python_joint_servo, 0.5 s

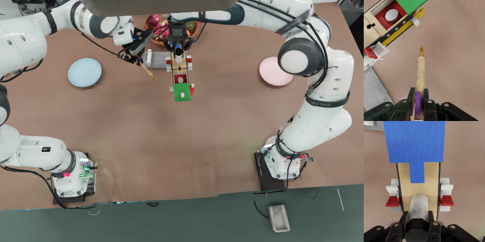R joints 19 30 32 -79 -2 94 49, 421 -45 294, -31 0 -95, 1 -100 -1, 31. L joints -8 -1 -35 -115 -11 114 93, 383 136 316, -13 -13 -98, -79 62 2, 13. Camera -203 -15 1121, 34 -2 -94, -8 -100 -1
right.servo_j([0.337, 0.517, 0.552, -1.382, -0.034, 1.643, 0.861])
right.gripper.move(0.031)
left.servo_j([-0.136, -0.011, -0.603, -2.007, -0.198, 1.996, 1.617])
left.gripper.move(0.013)

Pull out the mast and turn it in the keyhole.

right.gripper.move(0.000)
left.servo_j([-0.068, 0.306, -0.541, -1.744, -0.361, 1.704, 1.574])
left.gripper.move(0.000)
